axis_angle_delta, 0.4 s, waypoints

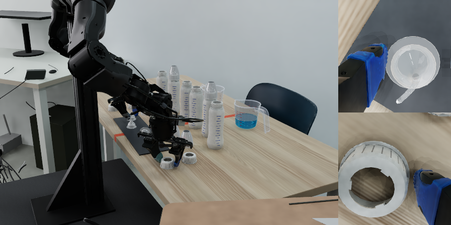R 150 -274 16, 23 14 -96, 56 -83 1, 44. L 187 105 23, 19 -36 -91, -88 -47 0, 37. Camera -270 -1127 508, 42 84 -34, 90 -45 0

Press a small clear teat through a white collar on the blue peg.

right gripper: 2.1
left position: 0.2 0.2 0.1; rotation: 0.13 0.18 0.97 0.3; gripper: 1.7
